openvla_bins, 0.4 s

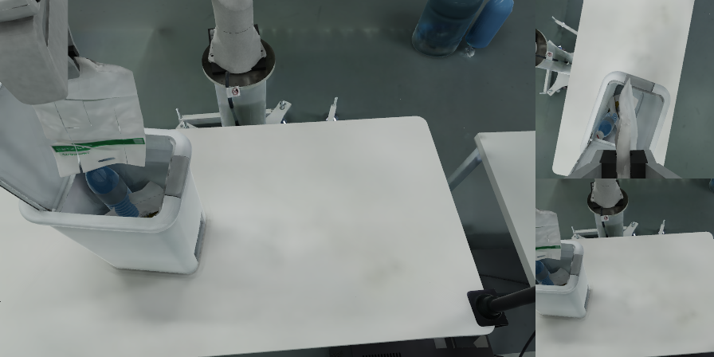R -220 -131 403, -1 47 88, 25 85 -45, 9. Camera 859, 1 -48 -88

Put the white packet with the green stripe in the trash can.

125 149 163 128 127 127 0
